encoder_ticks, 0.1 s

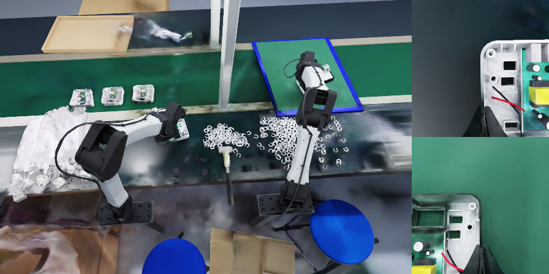R joints -16 148 127 -48 34 55, 522 -558 44, 13 -62 -77, -98 -21 0, 2. L joints -33 103 59 -32 -19 -45, 327 159 40, 37 14 -92, 26 -96 -4, 2. Camera -162 0 928, 46 -2 -89, -6 -100 -1
1862,3731,3492,1502,2436,2679,2,1668,3216,2724,1682,1835,1531,2

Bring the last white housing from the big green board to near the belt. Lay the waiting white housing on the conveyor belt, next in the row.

1881,3506,3235,1649,2395,2593,0,1745,3263,2894,1618,1880,1656,0
